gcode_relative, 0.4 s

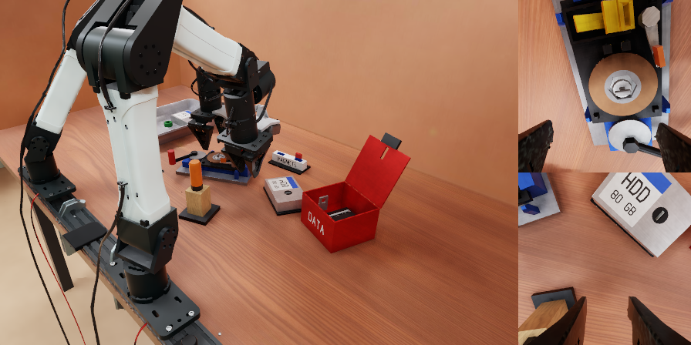R 310 -154 113, 20 7 -98, 19 -98 -3, 34. L 385 65 88, 4 -1 -100, -95 -30 -4, 79. Camera -183 -695 521, 60 62 -50, 72 -70 0

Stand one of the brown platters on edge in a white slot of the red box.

T1 G91 G1 X0.0 Y0.0 Z0.0 A0.0 B0.0 C0.0 S34.2
T2 G91 G1 X-5.3 Y-7.7 Z-8.7 A0.5 B1.0 C-1.5 S80.1
